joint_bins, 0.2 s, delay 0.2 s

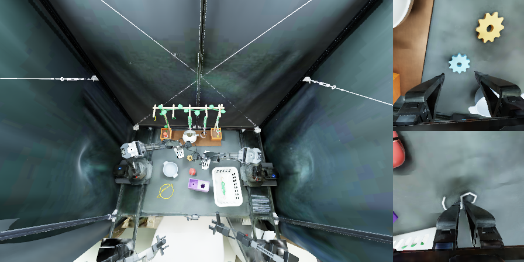R joints -13 21 16 0 52 0, 84 -83 20, 0 -1 -100, 98 -21 0, 3. L joints 26 11 24 1 55 0, 156 157 56, 0 0 -100, -91 -41 0, 59. Camera -217 19 1254, 44 -1 -90, 2 -100 2

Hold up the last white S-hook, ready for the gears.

127 130 129 128 126 122 0 128 128 128 128 128 128 255
